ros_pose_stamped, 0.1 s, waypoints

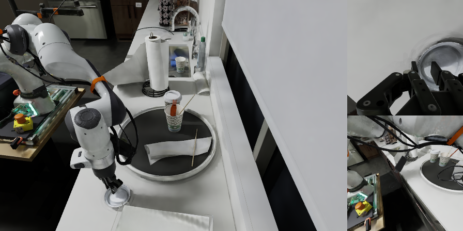R 581 -473 25, 0 1 -100, 86 -50 0, 29. Camera 865 -895 755, -10 76 -64, 99 13 0
pose: {position: {x: 0.5814, y: -0.4730, z: 0.0254}, orientation: {x: -0.867, y: -0.498, z: -0.002, w: 0.002}}
gripper: {position: 0.0286}

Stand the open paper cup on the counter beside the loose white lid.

pose: {position: {x: 0.5814, y: -0.4730, z: 0.0554}, orientation: {x: -0.868, y: -0.497, z: 0.000, w: 0.001}}
gripper: {position: 0.0283}
